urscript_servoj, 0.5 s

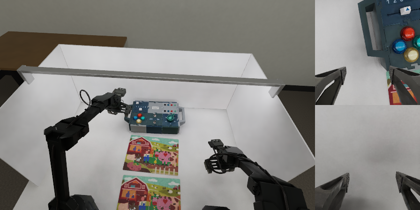R joints -7 -8 52 -1 45 -14, 232 -321 112, 0 0 -100, 17 -99 0, 69. L joints -10 27 -6 0 52 0, 523 210 149, 27 -5 -96, -17 -99 1, 69. Camera -102 -35 935, 68 3 -74, 7 -100 2
servoj([-0.1162, -0.1414, 0.9093, -0.0240, 0.7886, -0.2474]) # right
rq_move(3) # right
servoj([-0.1690, 0.4688, -0.1026, -0.0013, 0.9161, 0.0038]) # left
rq_move(4) # left

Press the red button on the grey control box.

rq_move(0) # right
servoj([-0.1659, 0.4512, -0.1077, 0.0031, 0.9157, -0.0020]) # left
rq_move(0) # left
